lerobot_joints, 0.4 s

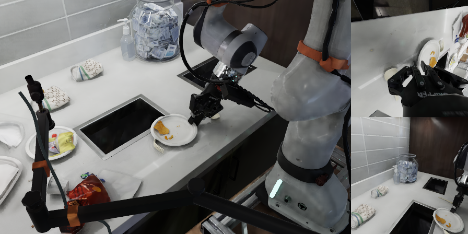R joints -17 8 8 -157 76 146 -66, 358 26 20, 15 54 -83, 21 80 56, 23. Camera -218 600 726, 58 -49 -65, -64 -77 1
{"j1.pos": -16.6, "j2.pos": 8.4, "j3.pos": 7.7, "j4.pos": -157.1, "j5.pos": 76.3, "j6.pos": 145.7, "j7.pos": -66.4, "grip.pos": 26}

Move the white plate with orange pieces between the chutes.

{"j1.pos": -16.2, "j2.pos": 7.9, "j3.pos": 8.0, "j4.pos": -157.5, "j5.pos": 76.6, "j6.pos": 145.5, "j7.pos": -65.9, "grip.pos": 25}
